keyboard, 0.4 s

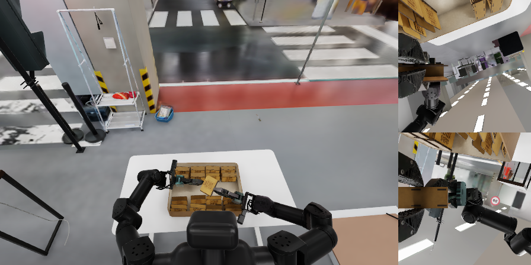R 82 1027 518, -94 -14 32, 4 -95 -31, 34. L 16 1024 558, 100 5 -6, 3 -95 -31, 9. Camera 1249, -1 72 69, 100 1 0

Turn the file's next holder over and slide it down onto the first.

R> d10 f4 w7 k6 e4 l3 x13 L> a43 r3 w10 i5 j3 x1
